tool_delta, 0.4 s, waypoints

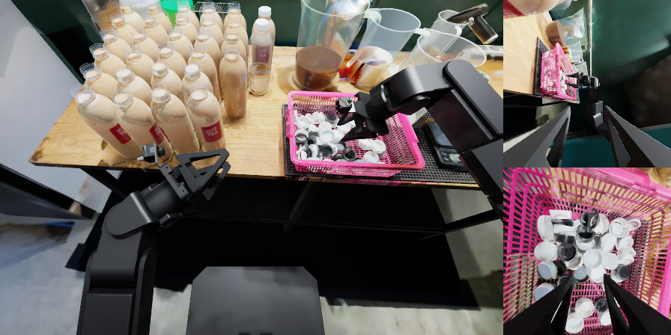R 248 417 357, -36 92 16, -6 -20 98, 46. L -49 309 192, 77 -6 63, 5 -99 -15, 52. Base. Camera 508, 1 86 50, 100 -1 0

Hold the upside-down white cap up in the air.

R513502516501503496501 L500501505498496496499
